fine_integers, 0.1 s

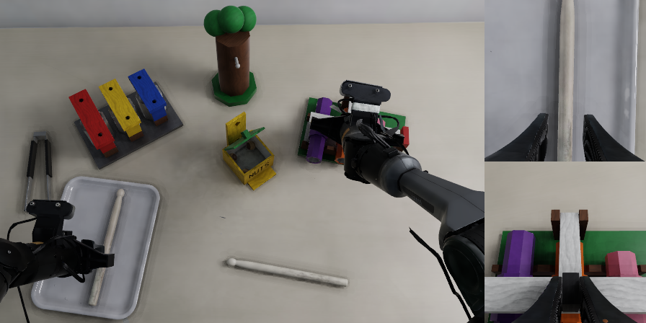R 427 -216 96, 67 -16 -73, -23 -97 0, 12. L 183 273 64, 32 -24 -92, -14 -97 21, 25. Camera -2 1 856, 41 0 -91, 0 -100 0
42667,-21643,9605,28243,-3356,11211,1209,18256,27318,6365,28649,-1452,4939,2521

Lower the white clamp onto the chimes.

42183,-21551,7782,28290,-3442,10990,808,18261,27319,6377,28648,-1458,4936,2591
